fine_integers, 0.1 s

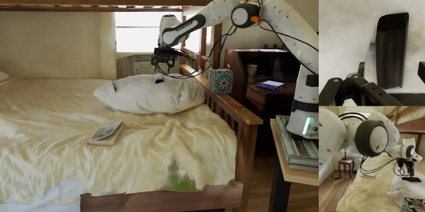R 747 -354 295, 18 -25 -95, 96 27 11, 78. Camera 313 1199 590, 26 -91 -31, -96 -28 1
74721,-35390,29474,17306,22518,-1314,7826

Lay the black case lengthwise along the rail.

76171,-36988,25710,16370,23146,-989,7803
